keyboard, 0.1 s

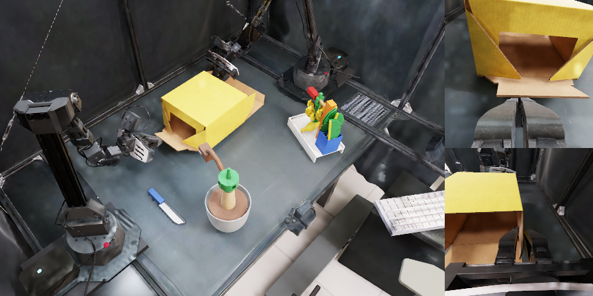R -69 849 1002, -68 30 -67, -70 -3 71, 3. L -209 864 734, 65 43 62, 72 -10 -69, 0. Camera 918, 0 78 63, 100 0 0

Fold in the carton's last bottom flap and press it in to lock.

R> r1 x3 L> d4 r5 w4
